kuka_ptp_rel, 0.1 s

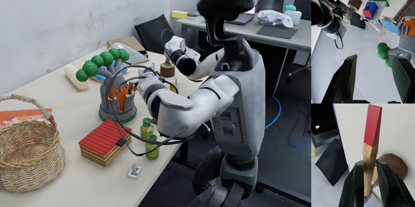R joints -70 -8 -53 32 54 -59 -58, 305 -389 103, 11 -70 -71, 9 71 -69, 14. L joints -45 108 -31 -45 57 -14 9, 238 48 215, 46 -82 -34, 69 57 -44, 38. Camera -125 688 609, 39 -74 -55, -88 -47 1

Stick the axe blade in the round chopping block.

R: PTP_REL {A1 0.05, A2 -0.04, A3 -0.10, A4 0.16, A5 0.37, A6 0.03, A7 0.32}
R: GRIP(0.0)
L: GRIP(39.8)
